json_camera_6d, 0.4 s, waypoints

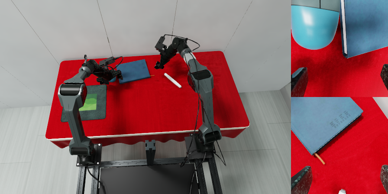R 90 -229 1109, -43 22 88, 43 -80 41, 91. L -200 -110 1104, 33 24 91, 92 -28 -27, 97. Camera 992, -2 -46 -89
{"right": {"position": [0.090, -0.229, 1.109], "rotation": [-0.793, -0.556, -0.248, 0.432, -0.801, 0.414], "gripper": 0.091}, "left": {"position": [-0.200, -0.110, 1.104], "rotation": [-0.186, -0.930, 0.316, 0.924, -0.275, -0.266], "gripper": 0.097}}

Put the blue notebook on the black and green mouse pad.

{"right": {"position": [0.076, -0.220, 1.153], "rotation": [-0.814, -0.514, -0.272, 0.370, -0.819, 0.438], "gripper": 0.091}, "left": {"position": [-0.169, -0.125, 1.113], "rotation": [-0.211, -0.923, 0.321, 0.920, -0.299, -0.252], "gripper": 0.096}}
